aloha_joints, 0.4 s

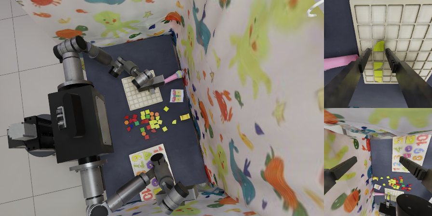R joints -23 111 114 -114 119 -143 -145, 376 -374 319, 28 -1 -96, -96 1 -28, 92. L joints -112 -95 142 -113 -18 130 24, 337 195 31, 1 0 -100, -100 -7 -1, 33. Camera 317 -184 1439, 4 17 -98, 98 -22 0
[-1.957, -1.666, 2.475, -1.969, -0.309, 2.261, 0.415, 0.35, -0.407, 1.944, 1.986, -1.995, 2.077, -2.494, -2.529, 1.00]

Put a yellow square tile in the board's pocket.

[-2.059, -1.826, 2.480, -1.647, -0.288, 2.124, 0.119, 0.34, -0.407, 1.944, 1.986, -1.995, 2.077, -2.494, -2.529, 1.00]
